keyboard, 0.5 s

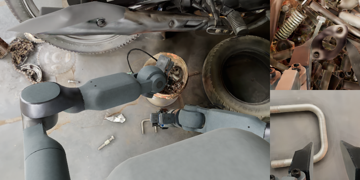R 89 1145 181, -42 90 13, -2 -15 99, 28. L 143 1014 352, 30 89 34, 87 -11 -48, 33. Camera 1190, 0 96 28, 100 0 0

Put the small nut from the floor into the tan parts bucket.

L> d1 f5 l1 x33
